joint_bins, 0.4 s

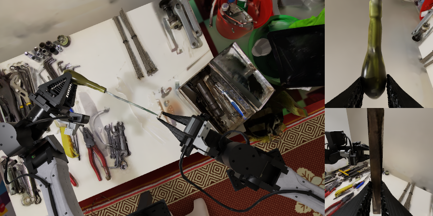R joints 38 62 47 13 0 0, 307 12 333, 79 61 -3, 61 -79 1, 14. L joints 14 109 78 33 74 84, 491 185 294, 49 -87 1, -6 -5 -100, 33. Camera 295 22 874, 6 -3 -100, -40 -92 0

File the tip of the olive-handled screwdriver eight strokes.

130 128 114 133 129 129 0 128 127 128 125 128 130 0
